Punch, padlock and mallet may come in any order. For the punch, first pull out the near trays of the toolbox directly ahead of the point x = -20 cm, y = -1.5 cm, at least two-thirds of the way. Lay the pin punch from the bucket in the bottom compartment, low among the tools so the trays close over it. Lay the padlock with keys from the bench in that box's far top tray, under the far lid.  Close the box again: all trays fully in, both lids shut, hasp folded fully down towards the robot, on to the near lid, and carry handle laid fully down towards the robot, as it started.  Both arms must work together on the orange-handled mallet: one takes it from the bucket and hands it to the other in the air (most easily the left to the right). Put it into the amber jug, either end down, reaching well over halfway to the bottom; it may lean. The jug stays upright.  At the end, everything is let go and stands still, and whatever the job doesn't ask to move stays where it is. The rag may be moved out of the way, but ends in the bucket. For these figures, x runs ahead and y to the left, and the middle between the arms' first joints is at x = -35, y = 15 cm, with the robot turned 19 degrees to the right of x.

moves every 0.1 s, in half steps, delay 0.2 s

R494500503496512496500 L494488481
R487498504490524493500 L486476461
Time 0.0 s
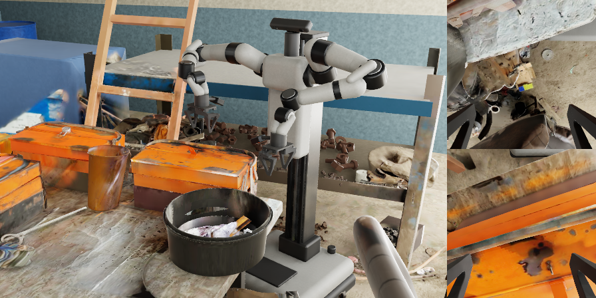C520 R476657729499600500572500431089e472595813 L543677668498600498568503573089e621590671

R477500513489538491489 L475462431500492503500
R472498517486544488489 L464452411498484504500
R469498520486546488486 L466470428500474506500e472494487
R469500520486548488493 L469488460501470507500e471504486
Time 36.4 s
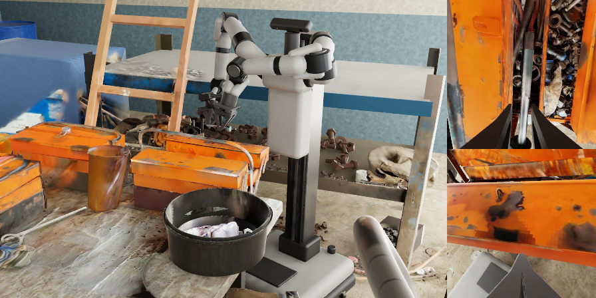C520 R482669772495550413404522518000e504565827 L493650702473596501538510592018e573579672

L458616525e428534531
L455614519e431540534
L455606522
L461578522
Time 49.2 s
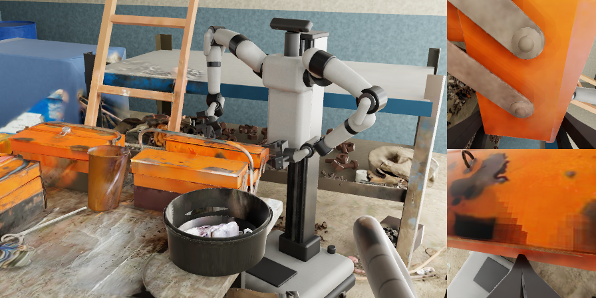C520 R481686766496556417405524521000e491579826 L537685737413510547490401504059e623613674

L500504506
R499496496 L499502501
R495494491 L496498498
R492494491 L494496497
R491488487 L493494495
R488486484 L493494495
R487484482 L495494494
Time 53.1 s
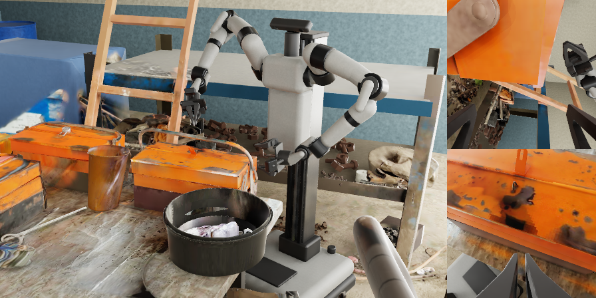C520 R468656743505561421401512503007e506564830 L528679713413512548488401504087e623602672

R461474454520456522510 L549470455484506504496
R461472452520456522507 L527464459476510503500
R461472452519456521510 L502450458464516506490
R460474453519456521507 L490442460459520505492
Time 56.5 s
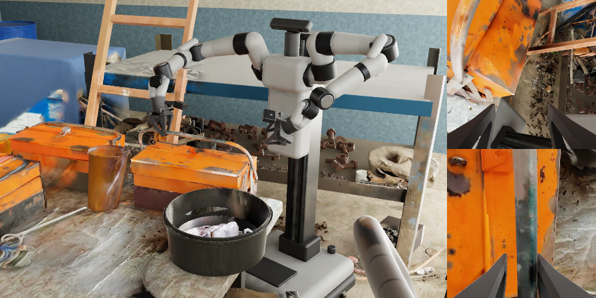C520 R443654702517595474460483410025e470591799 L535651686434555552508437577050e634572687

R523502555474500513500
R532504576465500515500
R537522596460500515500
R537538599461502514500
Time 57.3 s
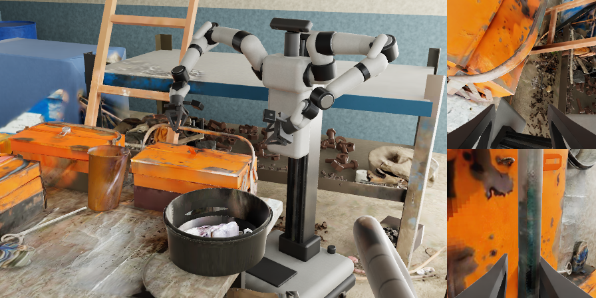C520 R452659724499576435469438428024e485576821 L535651686434555552508437577050e634572687

R516546529493500501500
R514542525494500500500
R509538522497500500509
R506534519497500500509
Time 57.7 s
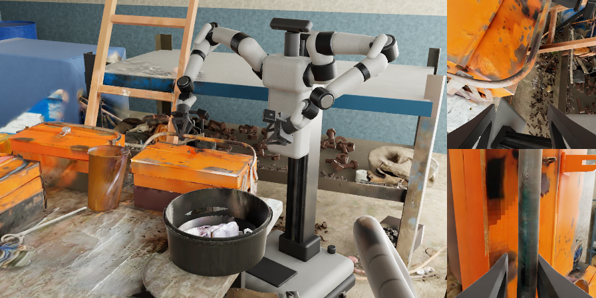C520 R456668731497570429471431433024e486577823 L535651686434555552508437577050e634572687

R508528512497500500511
R511528509497500497507
R511526506497500497508
R508524506499500499505
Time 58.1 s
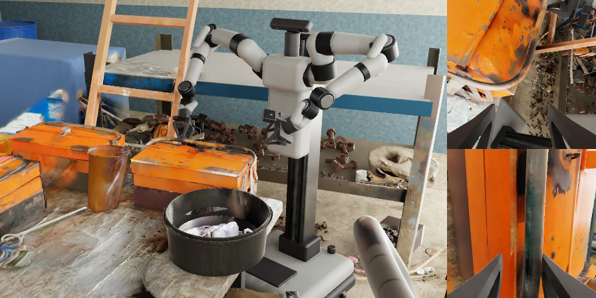C520 R456673735496569428472430434034e486578822 L535651686434555552508437577050e634572687

R508522506499500499507
R507522505499500499505
R507518505
R507514505
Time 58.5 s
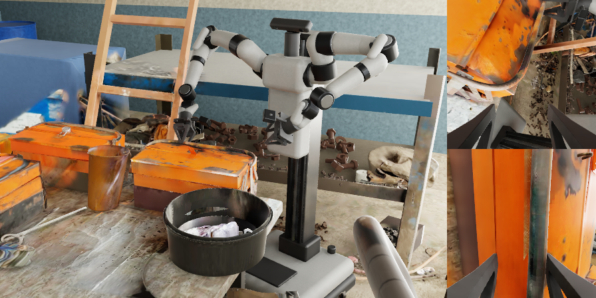C520 R457676736496569427472430435043e485580822 L535651686434555552508437577050e634572687

R505498512
R503482519
R496476520502506496500
R488480519503510492500
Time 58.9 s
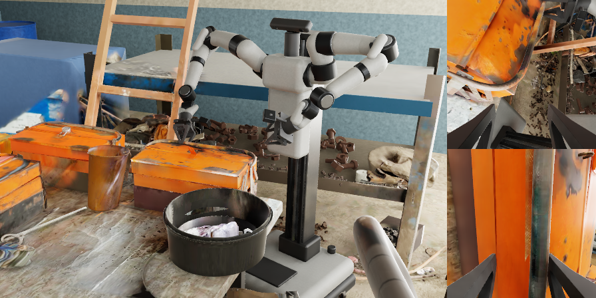C520 R457677736496568427472429436045e484580822 L535651686434555552508437577050e634572687

R476482509502520485500
R466476501501526477500
R450472502503534473500
R441464500501538472500
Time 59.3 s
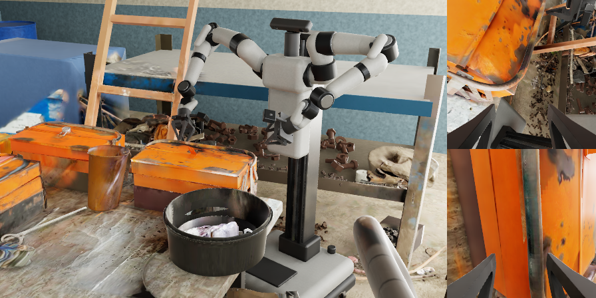C520 R455674739496570428462433437046e487577823 L535651686434555552508437577050e634572687

R439464502501540469500
R438466503503540470500
R433470504503542470500
R433474501501540469500
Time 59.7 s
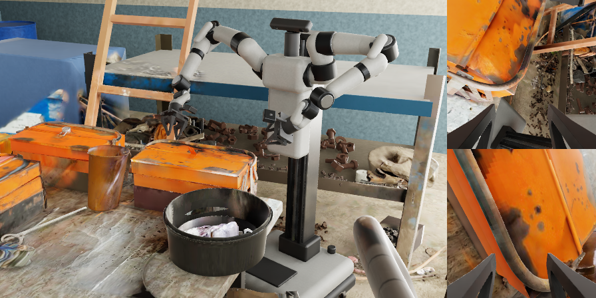C520 R445668740493573432430448451046e488575823 L535651686434555552508437577050e634572687

R432486500503540468500 L477500502490504501500
R432494494503540468500 L455500504482508501500
R430506491501540466500 L418500508467516500500
R425514493500540467500 L398500513460522501500
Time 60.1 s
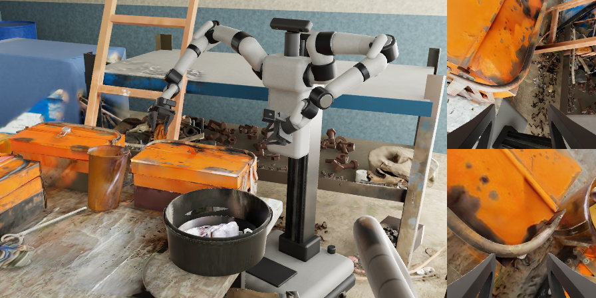C520 R432664742490576436411464471046e487574823 L534651685434556551509438578050e633572687

R424530494500538467505 L386502515455524501500
R428544493501536466505 L388506514455522498500
R447578492501528472505 L385504513455524501500
R467604487500520479500 L383502515455524501500
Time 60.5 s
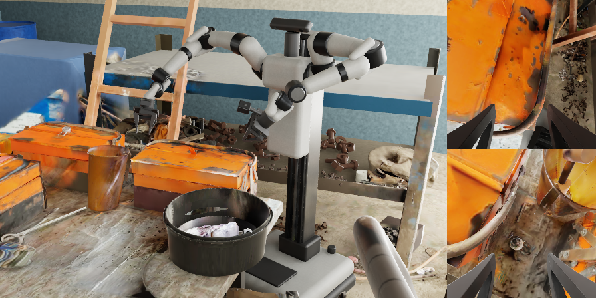C520 R413666743489580441401488502048e480582818 L513650687440569541521464591050e618575676

R492630488501510486505 L386508518459520500500
R509644492500504492505 L387510522463518501500
R516638488 L400520530476514500500
R515630486e491598478 L409528534489508500500
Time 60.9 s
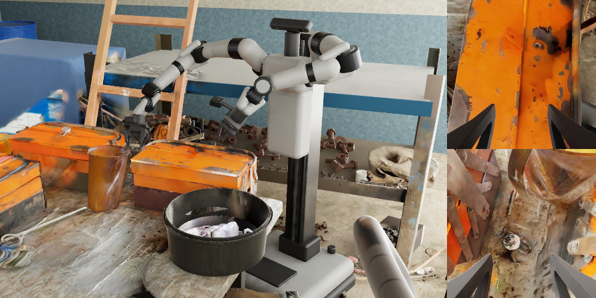C520 R406682743491582443401500515052e473594811 L494651688445578529534489594050e598578669

R515598486e496580484 L432528532
R516578491 L451530526
R509544498 L477518513
R502516493 L490508501
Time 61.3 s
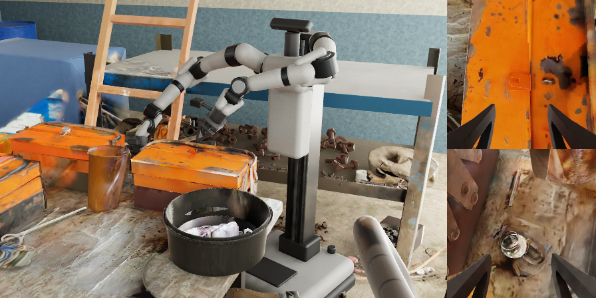C520 R407705741492581442401501514054e471611807 L476654693446580524540500592050e579582669

R498498491 L499504499
R496496493 L500504497
R499498496 L500504497
R500498494 L499504496
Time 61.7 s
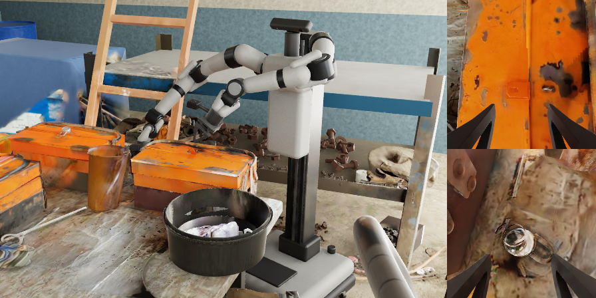C520 R409711742493582443401502515054e471615806 L473656695446580525540499591050e576584669

R502500496 L500502500
L500502500
hold
hold
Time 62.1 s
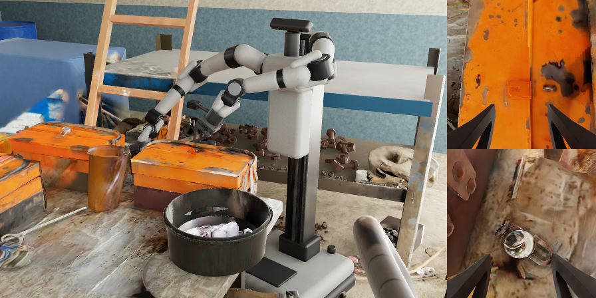C520 R409711741493582443401501515054e471615806 L473656694446581524540500592050e576584669

R499514487 L494514505
R498530477 L487526512
R501542466 L482540519
R506546465 L481542520
R507542472 L485538519500500500493
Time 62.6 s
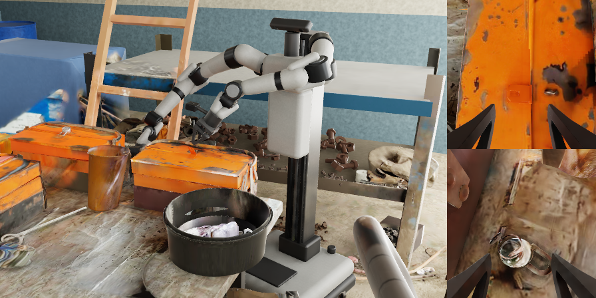C520 R408714738491581443401500514054e471618803 L471658695446581523539500592050e573586669

R509538481 L491534519500500500493
R507532490 L492524518501500501493
R506526497 L495522518
R508518509 L500514511500500500478
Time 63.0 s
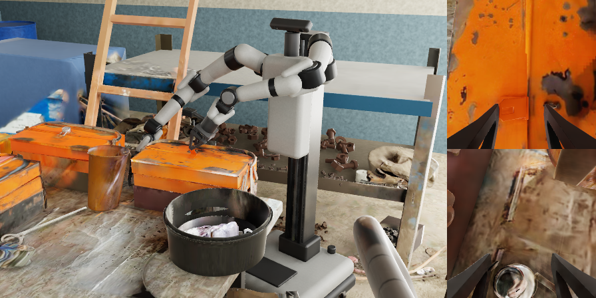C520 R407719732491581442401499514054e471624798 L468664698446581522539501592043e569591670

R510514520 L500506506500500500479
R509510530 L500502503500500500470
R507508540 L501502501500500500482
R506506527 L500502500500500500494
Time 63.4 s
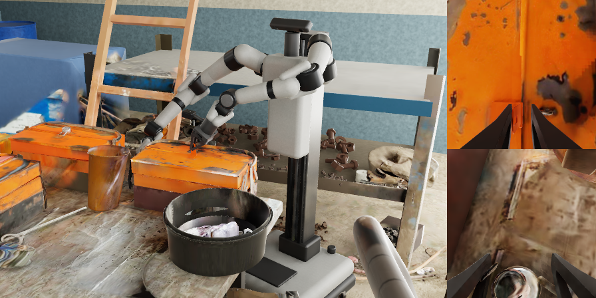C520 R408722733491581442401499514054e472626797 L467667700446581522539501592012e568593670

R508508514
R510508507502500496473 L501490499
R510508507502500496473 L499476493
R509508510502500496460 L494454481
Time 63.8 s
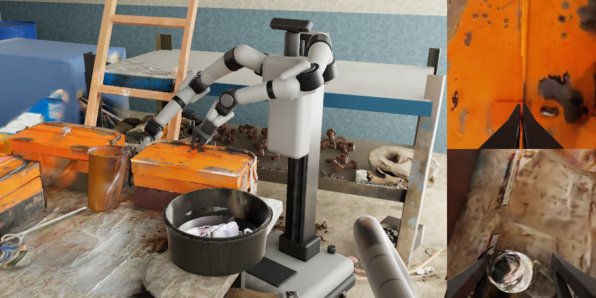C520 R407722736490581443401498515054e472625799 L467666700446581522539501592002e568593670

R511512512502500496460 L490440471
R510496520503500497460 L482430451
R512480527503500497466 L476432438
R504452534504500499472 L468440424503500500499
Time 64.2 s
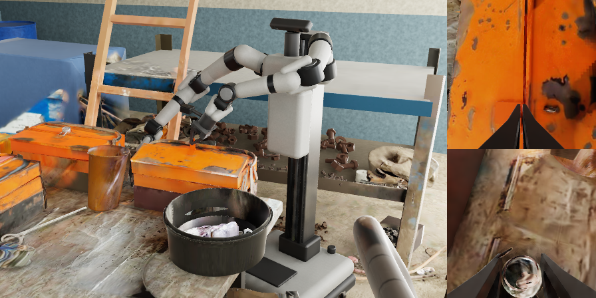C520 R407720735491580441401499514032e472624800 L466659697447581524539499592002e568588671

R492426532501502501492 L464448411506498500498
R482390519 L462472399509496498498
R474362507498502507500 L464494408513498493498
R472346499500498508500 L473506438514502492499
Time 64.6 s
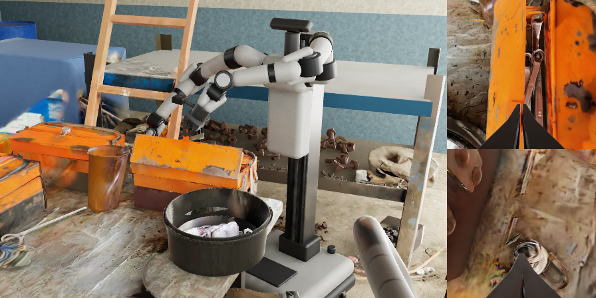C520 R412713741495582443401503513000e472615806 L460647683447581527539495592002e567583673

R474346502504494507500 L479510451513502493499
R483348496510480507500 L490506480507502496499
R489350488514466509500 L499506496
R495368474515458511500
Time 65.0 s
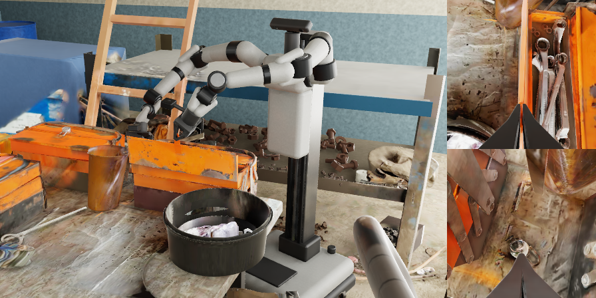C520 R409687742495583445401501510000e473598811 L454647669450580533538486591002e560584675

R502386463514458512500
R514412447516456512500
R524432432518454511500
R535446411517450509500
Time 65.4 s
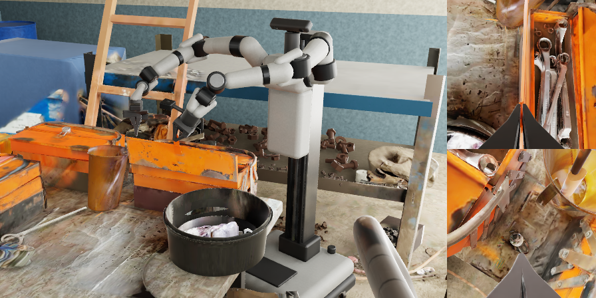C520 R409667740504589454401497486000e474589812 L454647669450580533538486591002e559584676

R538454403517448509500
R540456401517448509500e477530445
R543456399515448511500e477528437
R539464410514452509500
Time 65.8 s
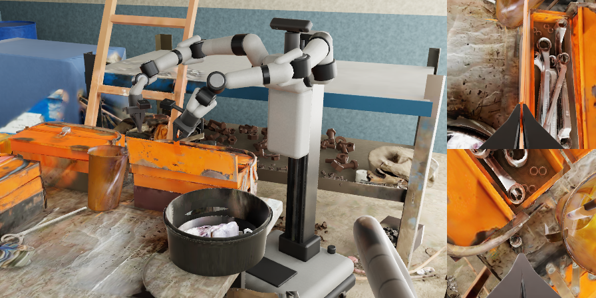C520 R416658726512596474413497450000e471591804 L454647669450580533538486591002e559584676

R540472417514456506500
R528494436511470506500
R522514450507478505500
R515536470503488503500e500502470
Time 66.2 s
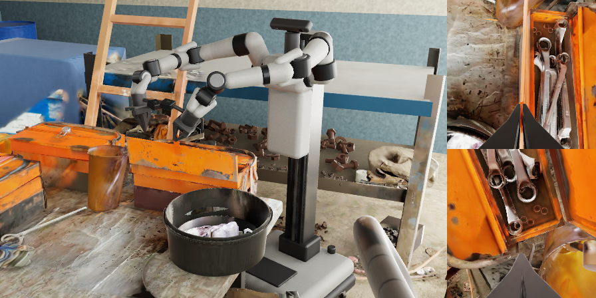C520 R423653710513598488432500426000e468595793 L454647669450580533538486591002e559584676

R509544481e501500480
R502520487
R498492486
R499486487
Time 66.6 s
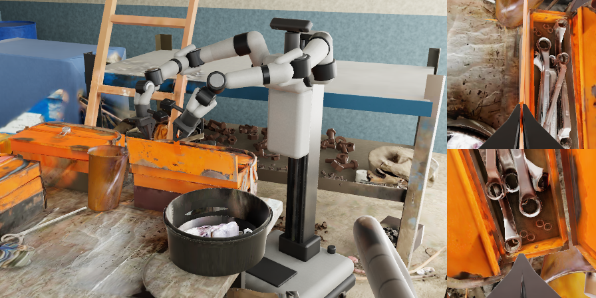C520 R426661707513599494438503422000e467597788 L454647669450580534539486591002e559584676

R498486489
R498486489
R498486489
R499488490
R499494493
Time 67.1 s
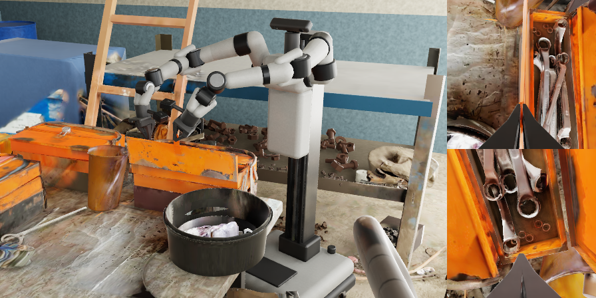C520 R426661706512599493438502422000e467597787 L454647669450580534539486591002e559584676

R500498497
R500498497
hold
hold
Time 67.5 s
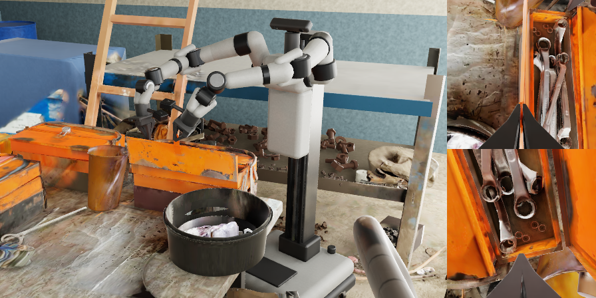C520 R426660705512599492438501422000e467596787 L454647669450580534539486591002e559584676

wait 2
R492498515499510499514
R485498528499520499509
R468496557497538500523
R460498575496550498515
R455502587497554497526
R456510592496554496518
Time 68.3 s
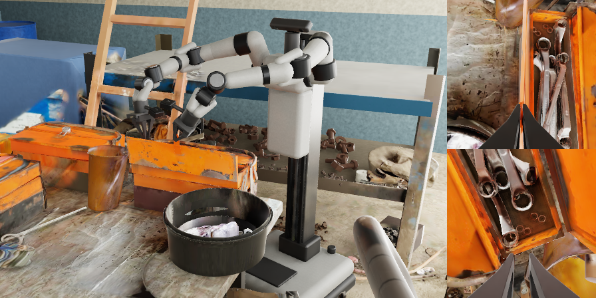C520 R424659708512599487429499430014e468595790 L454647669450580534539486591002e559584676

R461524593496554496520
R459530597497556497511
R460552604499554496508
R466570608497552494500
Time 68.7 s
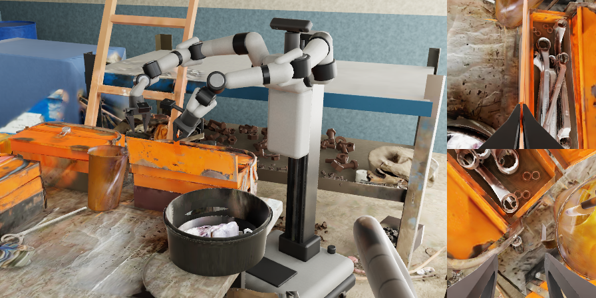C520 R415659725506597478406498465045e470591801 L454647669450580534539486591002e559584676

R475600591499542496508
R481620574502532496507
R493634542502516496512
R502642517502506496509
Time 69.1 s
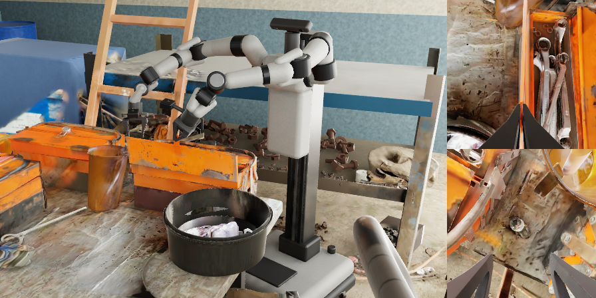C520 R408672741500596473400499495053e471593806 L454647669450580534539486591002e559584676

R510640499500500497508
R508636500
R504606507
R505578506
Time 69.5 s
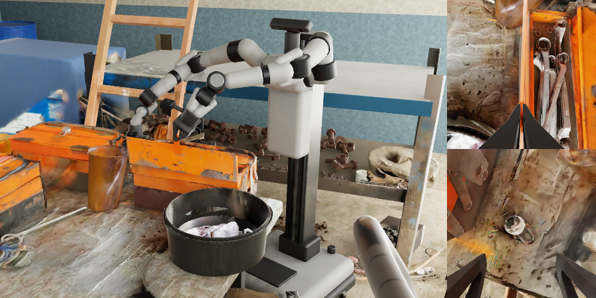C520 R407697744500596473400500501064e470606803 L454647669450580534539486591002e559584676

R504540502
R501516501
R498504504
R498504507
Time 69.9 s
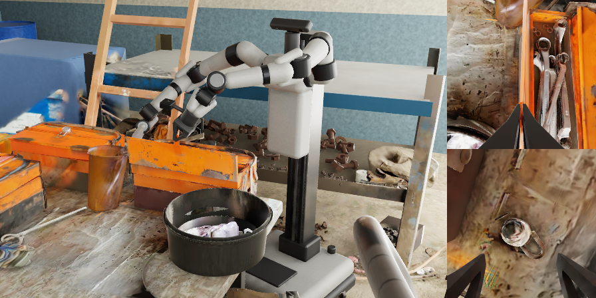C520 R408710745501596473400502501064e469614800 L454647669450580534539486591002e559584676

R501504507
R500504506
R500502506
R500502506
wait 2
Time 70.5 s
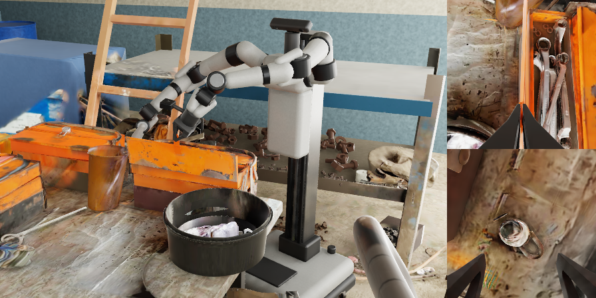C520 R407710745501596473400501501064e469615800 L454647669450580534539486591002e559584676

R501520499
R502536496
R506550492
R512552484
R508540485
R505530487
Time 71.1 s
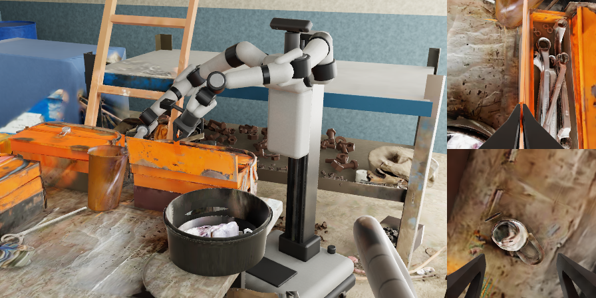C520 R407715745500597474400500501064e469618798 L454647669450580534539486591002e559584676

R502524487
R503522489
R507516490
R507508493
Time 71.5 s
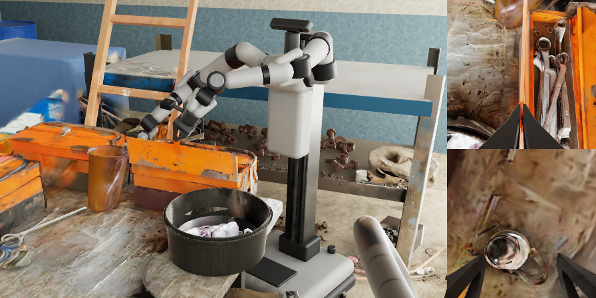C520 R407722743500597474400500501064e470623794 L454647669450580534539486591002e559584676

R503502497500500500473
R500500497500500500473
R500500497500500500460
R501500499500500500460
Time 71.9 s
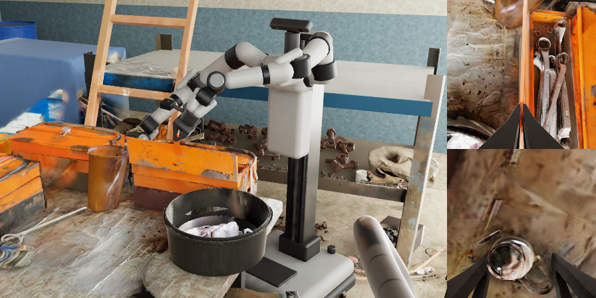C520 R408723743500596474400500501048e470624793 L454647669450580534539486591002e559584676

R501500499500500500460
R501500499500500500460
R501484504
R501470507
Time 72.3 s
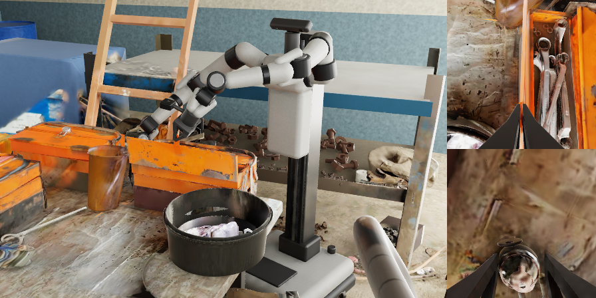C520 R407723742500596474400500501041e470624794 L454647669450580534539486591002e559584676

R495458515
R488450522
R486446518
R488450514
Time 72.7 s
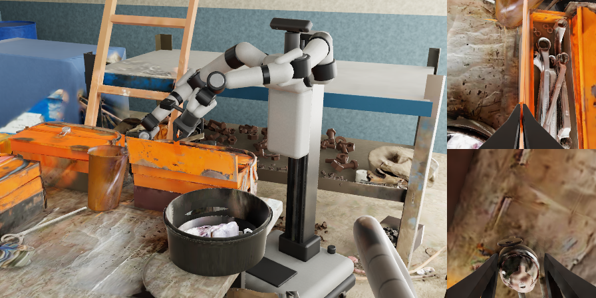C520 R409719744501596473400502500041e470621796 L454647669450580534539486591002e559584676

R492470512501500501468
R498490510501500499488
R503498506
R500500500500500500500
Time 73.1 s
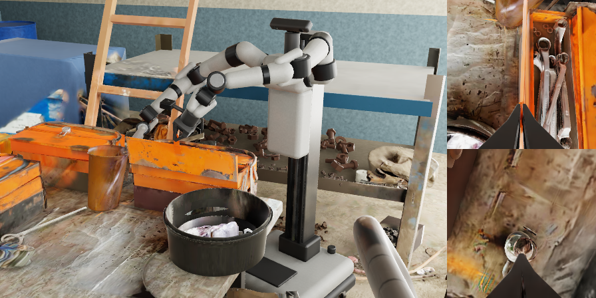C520 R407712745500596473400500500000e469616800 L454647669450580534539486591002e559584676

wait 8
R501498504501512499514
R504498507501522499514
R505498512503536500540
R505496514506546500530
R502498517506540500532
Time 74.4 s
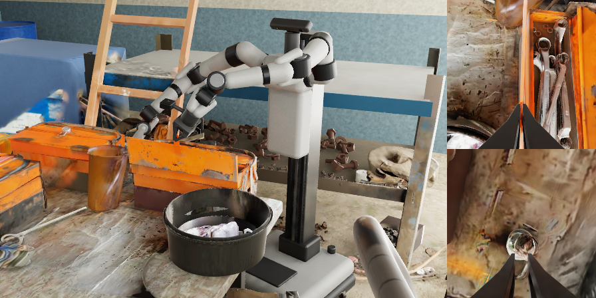C520 R408712746498596474401501511017e469616800 L454647669450580534539486591002e559584676

R501498513503530500518
R501500507503516500510
R501502507
R498502504
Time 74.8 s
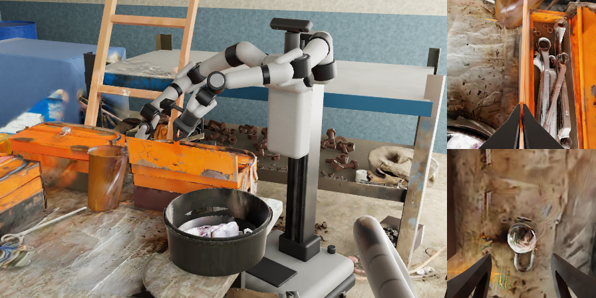C520 R408711747492597478406500535054e469615800 L454647669450580534539486591002e559584676

R498502504
hold
R499518501500496500500
R497534497500490500500
R502546493499490499500
